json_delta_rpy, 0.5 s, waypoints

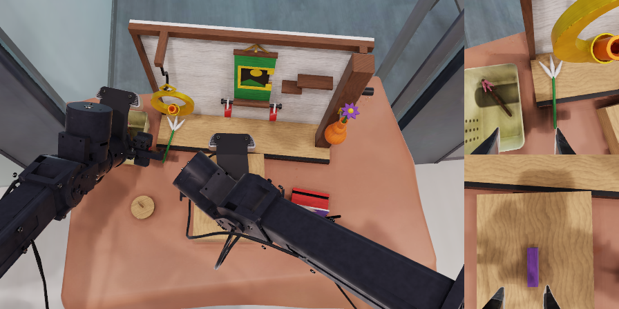R 329 -2 132, 45 2 -89, -5 -100 -5, 28. L 432 180 148, 61 -16 -78, -27 -96 -1, 38. Camera 126 -3 813, 37 0 -93, -3 -100 -1

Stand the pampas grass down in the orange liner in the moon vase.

{"right": {"position": {"x": 30.3, "y": -14.6, "z": 56.1}, "rotation": {"roll": 3.4, "pitch": 4.7, "yaw": -1.1}, "grip": 0.34}, "left": {"position": {"x": -16.7, "y": -11.3, "z": -44.2}, "rotation": {"roll": 0.0, "pitch": -0.6, "yaw": -0.2}, "grip": 0.26}}
